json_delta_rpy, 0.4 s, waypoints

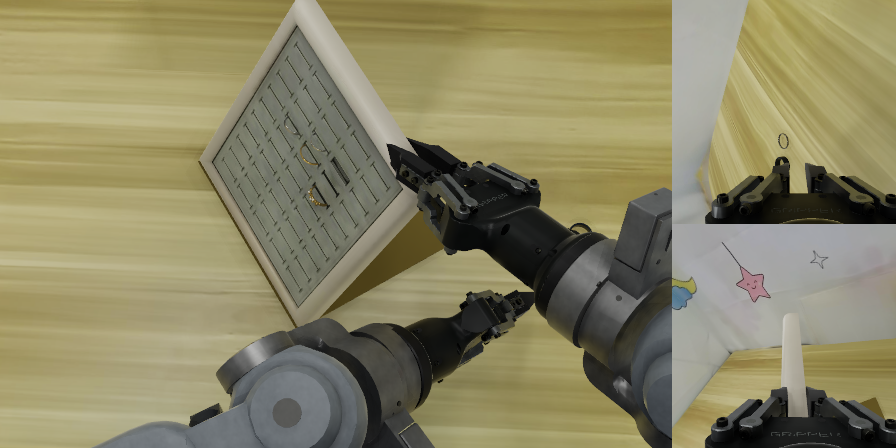R 415 12 202, 63 68 -37, 48 -72 -51, 16. L 329 -110 64, 46 -64 -61, -36 50 -79, 15. Camera 97 40 1000, 30 2 -95, 6 -100 0

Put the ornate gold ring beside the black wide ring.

{"right": {"position": {"x": -0.1, "y": 0.1, "z": 0.1}, "rotation": {"roll": 0.1, "pitch": -0.1, "yaw": 0.0}, "grip": 0.00}, "left": {"position": {"x": -47.9, "y": 124.3, "z": 54.9}, "rotation": {"roll": -3.4, "pitch": -1.4, "yaw": -0.9}, "grip": 0.16}}
